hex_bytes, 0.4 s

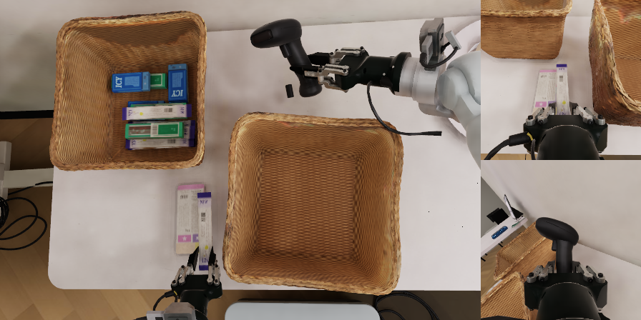R 35 725 288, -87 40 29, 48 52 71, 35. L -159 836 -58, -1 79 61, 100 -1 4, 28. Camera 905, -10 98 15, 99 10 0

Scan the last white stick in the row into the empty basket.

800800800800800800FFFBDA7FA49062895A69EBC3
